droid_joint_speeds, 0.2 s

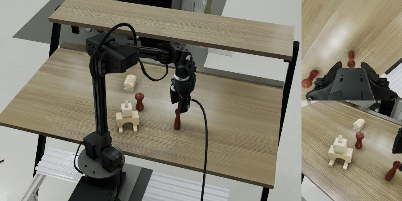R joints -26 1 28 1 60 22, 246 -125 91, -1 1 -100, -77 -63 0, 35. Camera -591 -293 839, 73 22 -65, 28 -96 0

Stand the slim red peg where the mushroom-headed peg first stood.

[0.03, 0.08, 0.12, -0.04, -0.20, 0.02, 0.29]
